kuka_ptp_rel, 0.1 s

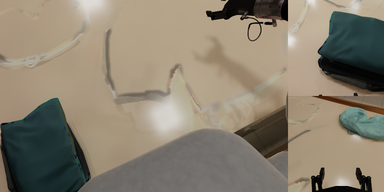R joints -1 30 33 -96 -8 41 67, 463 -429 220, 73 33 -60, 40 -92 -2, 71. L joints 7 77 6 -81 -23 -2 -68, 359 436 156, 23 -51 -83, -95 -31 -7, 71. Camera 107 14 908, 28 -14 -95, -46 -89 0

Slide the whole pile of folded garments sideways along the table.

L: PTP_REL {A1 -2.52, A2 0.21, A3 3.20, A4 1.27, A5 -0.11, A6 -1.43, A7 -0.55}
